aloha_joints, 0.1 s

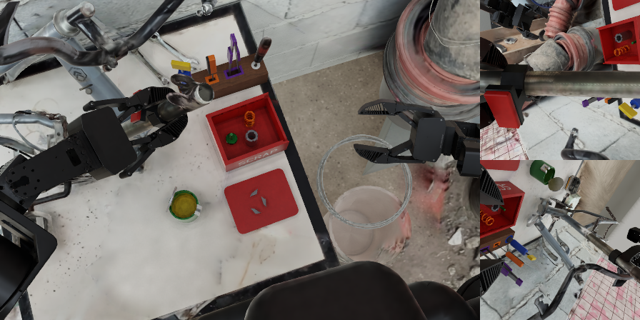R joints 66 -94 -18 -99 -15 -58 -6, 333 -234 210, 45 89 -13, 76 -30 57, 62. L joints 39 107 55 -134 -107 -19 24, 406 67 405, 31 -82 -48, 92 14 36, 28. Camera 160 53 1041, 22 -8 -97, -33 -94 0
[0.681, 1.869, 0.963, -2.331, -1.859, -0.330, 0.426, 0.29, 1.155, -1.643, -0.317, -1.731, -0.259, -1.009, -0.113, 0.66]

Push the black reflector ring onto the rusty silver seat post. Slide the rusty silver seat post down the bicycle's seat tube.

[0.685, 1.868, 0.960, -2.328, -1.860, -0.328, 0.427, 0.11, 1.155, -1.643, -0.317, -1.731, -0.259, -1.009, -0.113, 0.66]
